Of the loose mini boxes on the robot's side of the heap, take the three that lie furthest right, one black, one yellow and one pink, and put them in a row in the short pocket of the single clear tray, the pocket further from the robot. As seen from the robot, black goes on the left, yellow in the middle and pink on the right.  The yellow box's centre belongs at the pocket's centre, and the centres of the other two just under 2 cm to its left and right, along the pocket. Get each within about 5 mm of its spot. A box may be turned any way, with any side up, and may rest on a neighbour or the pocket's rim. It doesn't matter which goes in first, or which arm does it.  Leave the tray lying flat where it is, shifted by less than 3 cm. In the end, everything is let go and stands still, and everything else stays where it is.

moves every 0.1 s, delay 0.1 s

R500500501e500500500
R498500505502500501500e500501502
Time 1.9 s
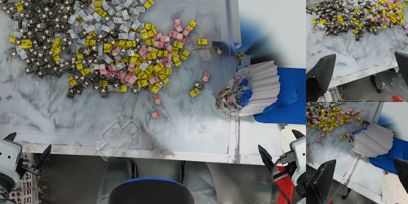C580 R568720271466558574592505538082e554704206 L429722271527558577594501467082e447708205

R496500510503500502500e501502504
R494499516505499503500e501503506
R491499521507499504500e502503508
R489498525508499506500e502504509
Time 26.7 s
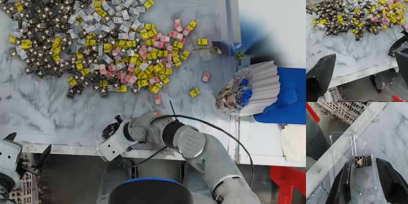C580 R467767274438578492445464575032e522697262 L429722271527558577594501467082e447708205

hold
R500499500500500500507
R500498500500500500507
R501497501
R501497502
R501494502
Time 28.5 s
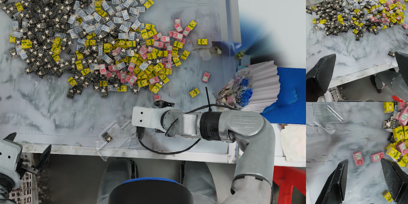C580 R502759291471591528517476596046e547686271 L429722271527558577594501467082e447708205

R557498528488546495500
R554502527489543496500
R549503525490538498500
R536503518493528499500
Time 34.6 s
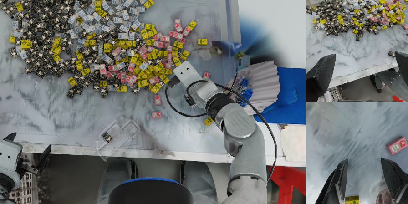C580 R529767307500598522580487558046e544690269 L429722271527558577594501467082e447708205

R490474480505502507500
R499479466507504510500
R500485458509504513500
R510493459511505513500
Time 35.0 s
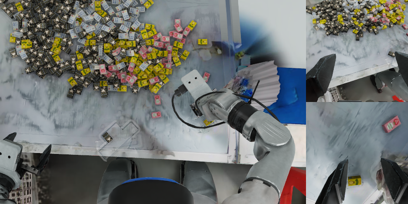C580 R533762297497596527583487554046e558687264 L429722271527558577594501467082e447708205

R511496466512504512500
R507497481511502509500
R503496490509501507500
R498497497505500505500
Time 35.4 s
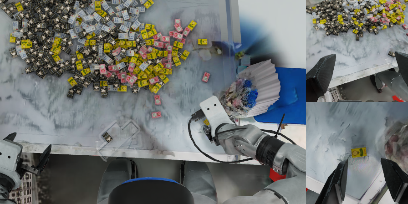C580 R539762285489592536588492548046e572687251 L429722271527558577594501467082e447708205

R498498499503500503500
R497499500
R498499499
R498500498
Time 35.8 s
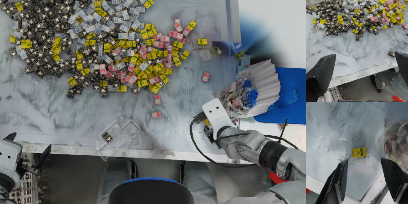C580 R539761285487591540588492547046e573686249 L429722271527558577594501467082e447708205

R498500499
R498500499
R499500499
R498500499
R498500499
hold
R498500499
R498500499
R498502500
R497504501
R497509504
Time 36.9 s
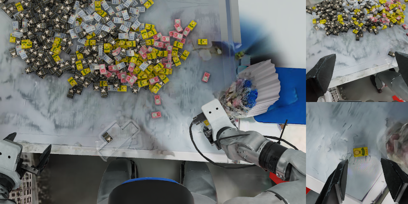C580 R538761285486591540588493548046e573687249 L429722271527558577594501467082e447708205

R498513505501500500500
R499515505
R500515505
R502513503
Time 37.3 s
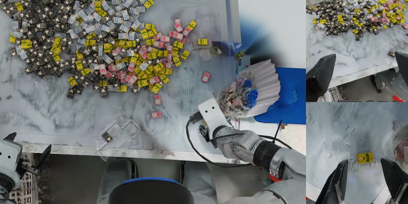C580 R536765286484590540588494548046e571690250 L429722271526558577594501467082e447708205

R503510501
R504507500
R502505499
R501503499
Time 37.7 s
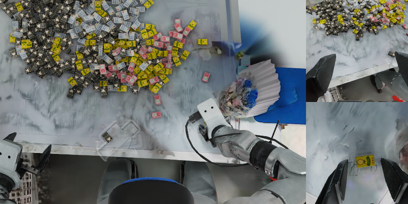C580 R536768287485590541588493548046e569692250 L429722271526558577594501467082e447708205

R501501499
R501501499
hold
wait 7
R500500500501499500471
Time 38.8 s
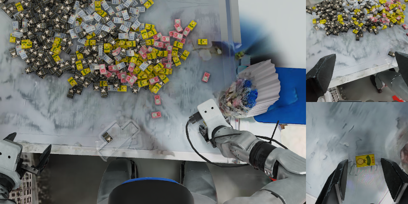C580 R537769286485590540588493548046e569692250 L429722271526558577594501467082e447708205

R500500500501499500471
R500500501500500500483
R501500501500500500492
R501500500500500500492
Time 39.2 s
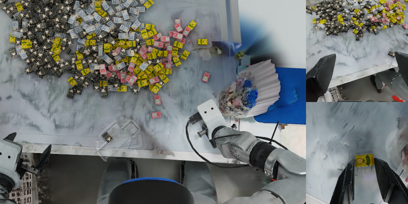C580 R537769286485590541587493548026e569692250 L429722271526558577594501467082e447708205

R500500501500500500492
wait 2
R500498500
R500496500
R499490499
R497485499
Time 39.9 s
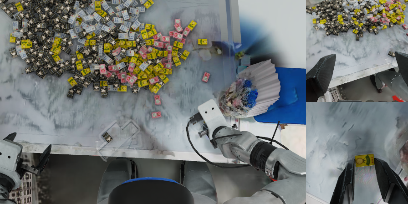C580 R537769286485590541587493548026e569692250 L429722271526558577594501467082e447708205

R486480499500492501490
R476478499501485500490
R461481497502474499490
R451486493502466497490
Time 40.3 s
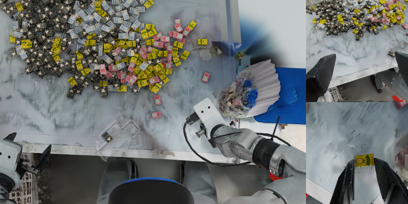C580 R533762286481590540581492558026e570689252 L429722271526558577594501467082e447708205

R442491493503459496490
R439494491503456496490
R440499491504455496490
R442501491505455497490
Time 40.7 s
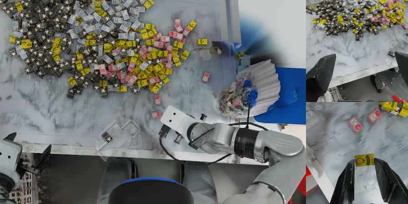C580 R515759284468589532551487585026e564688260 L429722271526558577594501467082e447708205

R444503492506455497490
R445503494506455498490
R443503495506456499490
R443503496506456500490
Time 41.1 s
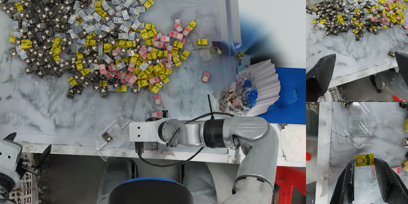C580 R491759280455588513491481598026e547689269 L429722271526558577594501467082e447708205

R452504499506461500490
R457503500506466502490
R471504502504476502490
R483506506504485501490
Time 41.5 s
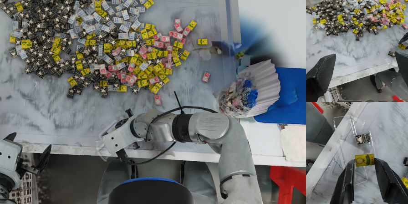C580 R474761276451587496450476583026e531690270 L429722271526558577594501467082e447708205

R491505504502493501490
R498507505
R497504501
R497502501
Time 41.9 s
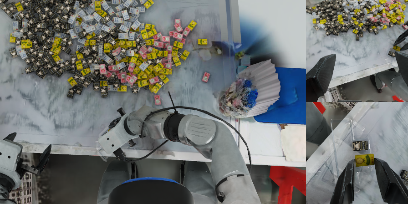C580 R471763277451587493442474577026e526692268 L429722271526558577594501467082e447708205

R498500501
R498499500
R497499500
R497499500
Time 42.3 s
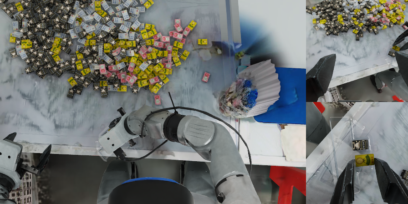C580 R472764278451587493443473577026e525692268 L429722271526558577594501467082e447708205

R497499500
R497499499
R497499499
R497499500
R497498500
R497498500
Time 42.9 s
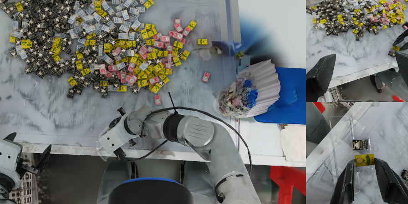C580 R472764278451587493443473577026e525692267 L429722271526558577594501467082e447708205

R497498499
R497498499
R497498499
R497498500
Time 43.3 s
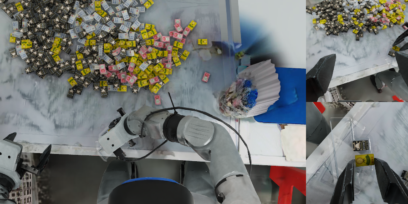C580 R471764278451587493442474577026e525692267 L429722271526558577594501467082e447708205

R497498501
R498499501
R498500502501499500490
R498501502
R498503501500498500490
R497504500
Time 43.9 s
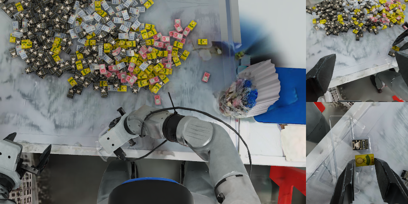C580 R471765278451587493442473577026e525693267 L429722271526558577594501467082e447708205

R497504501
R497504501
R497504500
R496503499
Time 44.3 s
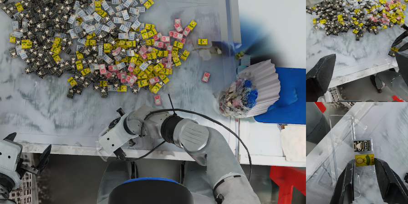C580 R471767278451587492441474576026e523694265 L429722271526558577594501467082e447708205

R496501499
R497500500
R497499500
R497499499
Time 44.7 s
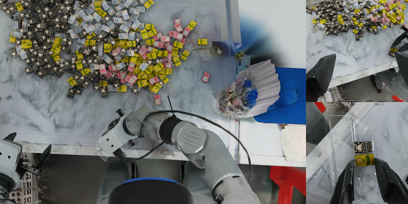C580 R471767277451587492441474576026e522695264 L429722271526558577594501467082e447708205

R498499499
R498499499
hold
R498499500
R498499500
R498499500
R497499500
R497499500
R498499500
hold
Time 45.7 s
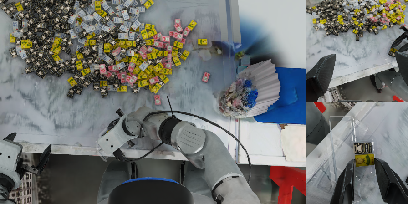C580 R470767277451587492441474576026e521695264 L429722271526558577594501467082e447708205

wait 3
R499499501
R499499502
R499499501
R498499501
R499499500500500500514
R499499501501500500506
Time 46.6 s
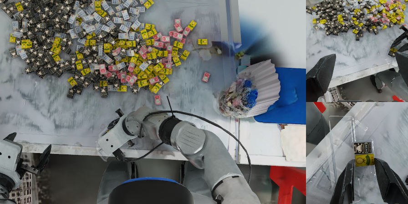C580 R470767277451587492441473576027e521695264 L429722271526558577594501467082e447708205

hold
hold
hold
hold
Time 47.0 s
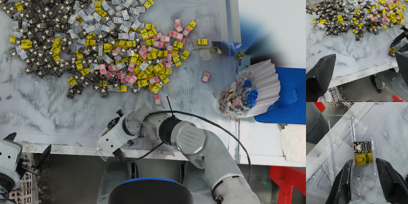C580 R470767278451587493441473576032e521695264 L429722271526558577594501467082e447708205

hold
R500499500500500500506
R500498500500500500506
R500497500
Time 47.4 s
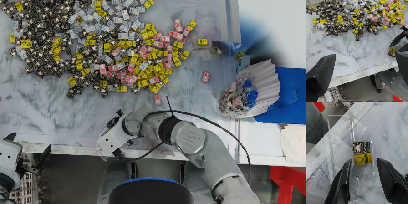C580 R470767278451587493441473576035e522695264 L429722271526558577594501467082e447708205

R499497500
R500495500
R500493500
R503489500499503501500
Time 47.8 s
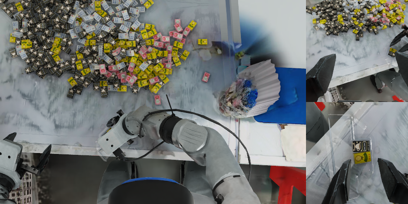C580 R471766278452587494440473575037e523693266 L429722271526558577594501467082e447708205

R504486500498505501500
R510484502496513502526
R516485507495521502526
R526489514494533503515
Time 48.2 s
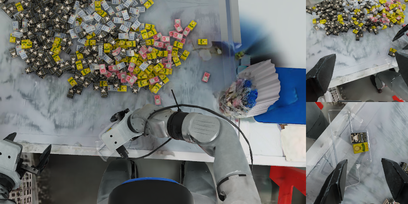C580 R475762280452588497448474581055e529690269 L429722271526558577594501467082e447708205

R528491516493539504500
R533494520493545505500
R533494520494546506500
R534494522495547507500
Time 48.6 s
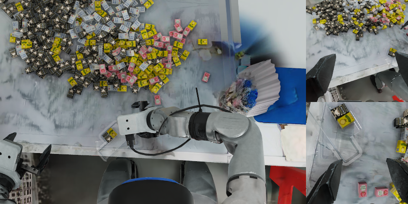C580 R487761287452587515491479597063e542690270 L429722271526558577594501467082e447708205

R534493524496547508500
R534493525497547509500
R533492525498547510500
R535492527499548509500
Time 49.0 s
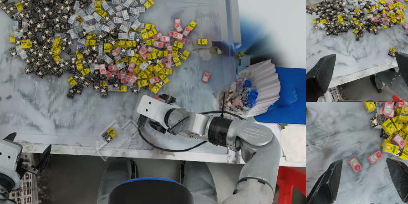C580 R500760295461585536546484587063e551693264 L429722271526558577594501467082e447708205

R536492526500548509500
R538493528502548509500
R541496528503548509500
R543500528504549508500
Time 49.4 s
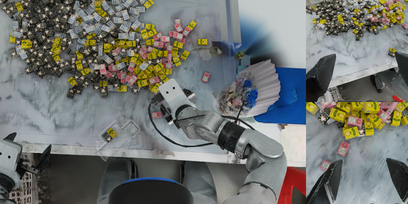C580 R513760303480582553587490549063e555697259 L429722271526558577594501467082e447708205

R543501528505549508500
R540504524505544506500
R540504522505541505500
R531504515504530503500
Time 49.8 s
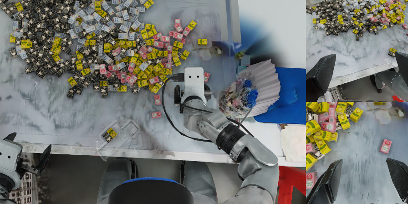C580 R524761311502579561600496502063e553701255 L429722271526558577594501467082e447708205

R524503509503522502500
R514502504502511501500
R507500502501505501500
R503500501
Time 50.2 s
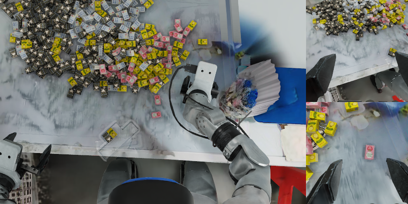C580 R532762316518577561597499474063e549702255 L429722271526558577594501467082e447708205

hold
hold
hold
hold
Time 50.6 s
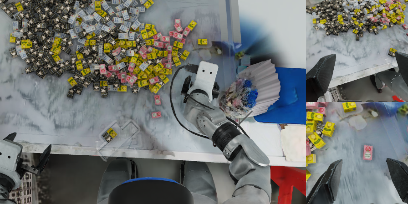C580 R532762316518577561596499473063e549702255 L429722271526558577594501467082e447708205

R500501501
R500502502
R500505504
R500507508501501500500
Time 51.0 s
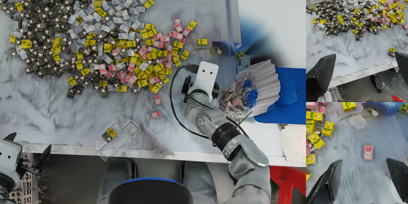C580 R532763316518578561596499473063e548703256 L429722271526558577594501467082e447708205

R501509510
R504510510502501499500
R505510507
R504509505
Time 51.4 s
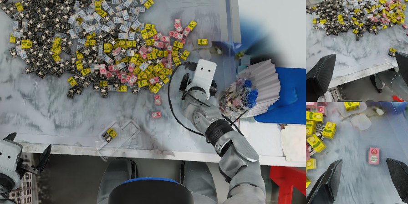C580 R531766319517577561596501471063e543702258 L429722271526558577594501467082e447708205

R505507503
R502506502
R503503502
R501502502
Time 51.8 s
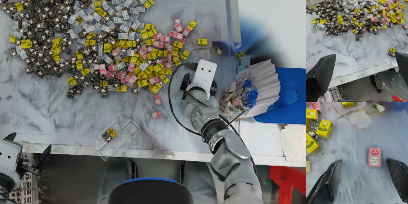C580 R532769319518577561596501471063e539702259 L429722271526558577594501467082e447708205

R502500502
R500499502
hold
hold
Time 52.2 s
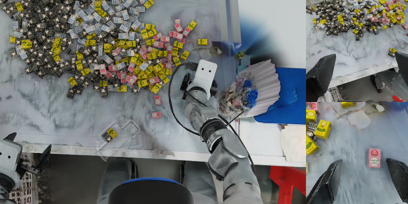C580 R532769320518577561595501470063e538702259 L429722271526558577594501467082e447708205

R500499501501499499460
R500499501501499499460
R500499501501499499460
R500500501501499499478
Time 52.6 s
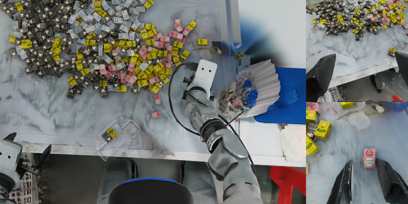C580 R532769320518577562595501470030e538702259 L429722271526558577594501467082e447708205

R500500501500499499490
R500501500500499499493
R500500500500499499493
R499500500500499499493
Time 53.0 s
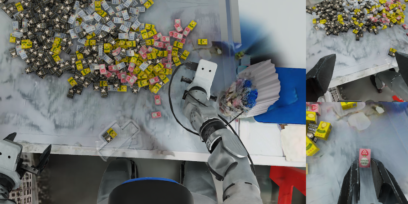C580 R533769320519576562596501470016e538702259 L429722271526558577594501467082e447708205

R499498500
R500496500
R497493498
R496490496
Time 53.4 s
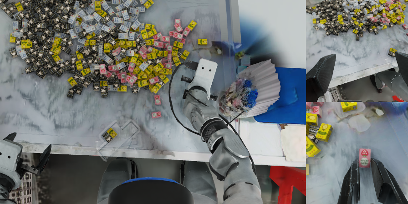C580 R533768320519576562596500471016e539702259 L429722271526558577594501467082e447708205

R487490489
R479490483
R467494472
R463497466
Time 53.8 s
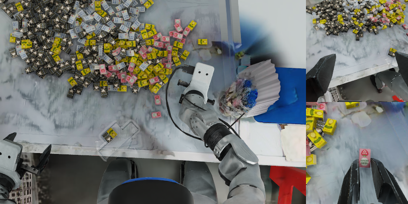C580 R529766316519576562596499471016e543704255 L429722271526558577594501467082e447708205

R462498468
R466499472
R476502480
R484505486
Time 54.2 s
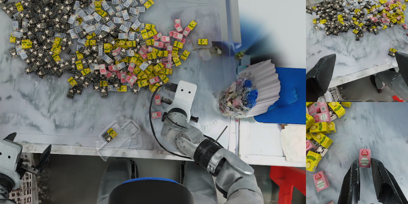C580 R519766305519576562596500471016e542708250 L429722271526558577594501467082e447708205

R492507493
R497509495
R500508497
R498506497
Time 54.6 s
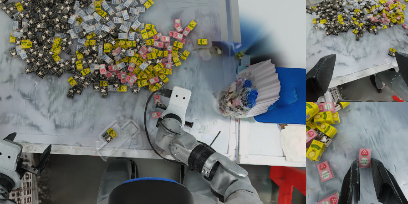C580 R516768302519576563596500471016e539709248 L429722271526558577594501467082e447708205

R498504497
R498502498
R498501498
R497501498
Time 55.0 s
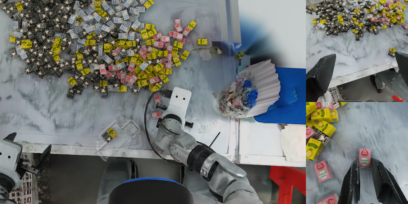C580 R516769302520576562596499471016e539709248 L429722271526558577594501467082e447708205

R497501498
R498501498
R497501498
R497501498
R498501498
R497500498
R498500498
R498500498
R497501498
R497501498
R497501498
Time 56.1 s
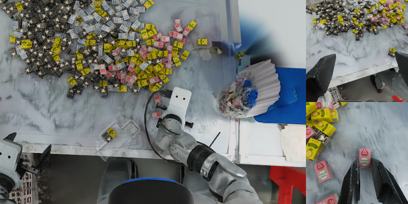C580 R516769302520576563596500471015e539709248 L429722271526558577594501467082e447708205

R497501498500499500514
R497501498500499500506
R498500498
R497500498
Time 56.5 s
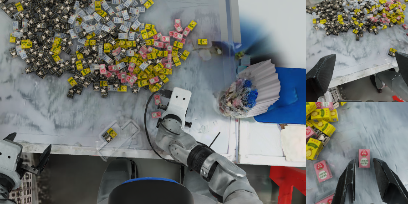C580 R516769302520576563596499471023e539709248 L429722271526558577594501467082e447708205

R498500498
R497501498
R497501498
R497500498500499500507
R497499498500499500507
R497498497
